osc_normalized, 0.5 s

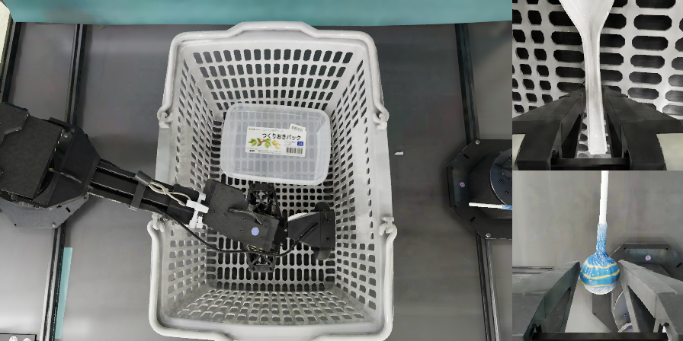R -84 -337 298, -2 32 -95, 100 0 -2, 24. L -87 12 31, 14 4 -99, -99 -2 -14, 11. Camera -161 -7 795, 24 4 -97, 3 -100 -3

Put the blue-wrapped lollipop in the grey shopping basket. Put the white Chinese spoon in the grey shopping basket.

[0.001, -0.002, -0.003, -0.002, -0.001, -0.004, 1.00, -0.004, 0.002, -0.011, -0.002, 0.001, -0.013, 0.03]
